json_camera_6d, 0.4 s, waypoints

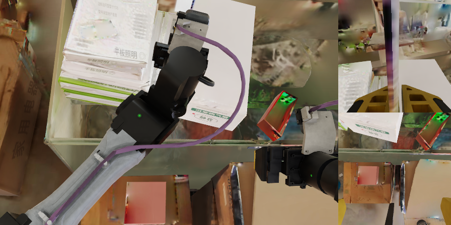R 225 82 592, -14 -10 99, 99 -1 14, 93. L 34 -161 627, 18 -82 54, 97 24 4, 4. Camera 856, 11 -37 -92
{"right": {"position": [0.225, 0.082, 0.592], "rotation": [0.007, -0.995, -0.096, 0.990, -0.006, 0.139], "gripper": 0.093}, "left": {"position": [0.034, -0.161, 0.627], "rotation": [0.159, -0.521, -0.839, 0.971, 0.237, 0.037], "gripper": 0.004}}

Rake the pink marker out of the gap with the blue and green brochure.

{"right": {"position": [0.225, 0.082, 0.592], "rotation": [0.007, -0.995, -0.096, 0.990, -0.007, 0.140], "gripper": 0.093}, "left": {"position": [0.037, -0.158, 0.642], "rotation": [0.163, -0.535, -0.829, 0.972, 0.234, 0.040], "gripper": 0.000}}
